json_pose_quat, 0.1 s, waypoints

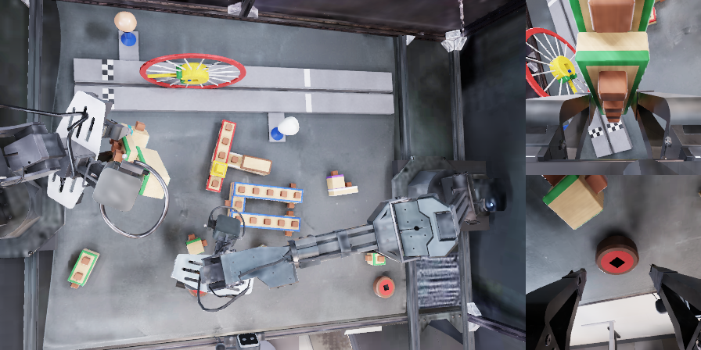R -172 102 50, -25 7 -97, -28 -96 1, 63. L 88 246 248, 19 -55 -81, -85 32 -42, 31. Camera -4 197 870, 7 -27 -96, -2 -96 27
{"right": {"position": [-0.172, 0.102, 0.050], "rotation": [0.014, -0.981, 0.143, 0.130], "gripper": 0.063}, "left": {"position": [0.088, 0.246, 0.248], "rotation": [0.065, 0.503, -0.809, 0.298], "gripper": 0.031}}

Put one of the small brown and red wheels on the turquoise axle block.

{"right": {"position": [-0.174, 0.102, 0.040], "rotation": [0.016, -0.981, 0.141, 0.129]}, "left": {"rotation": [0.065, 0.505, -0.807, 0.298], "gripper": 0.000}}
